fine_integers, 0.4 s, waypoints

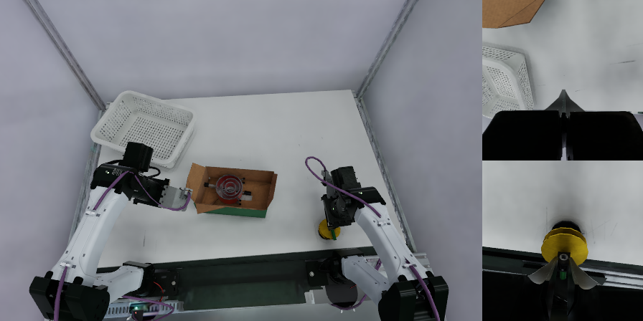R 141 -299 72, 17 1 -99, 6 -100 0, 17. L 238 253 175, 17 -25 -95, -93 29 -24, 0. Camera -85 13 959, 48 -3 -88, -6 -100 0
14089,-29924,7211,-31268,-997,-2614,1699,23827,25331,17528,18082,-25142,4730,0

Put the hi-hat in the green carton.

21345,-23621,19585,-30079,-6315,-4204,0,23826,25331,17528,18077,-25127,4703,0
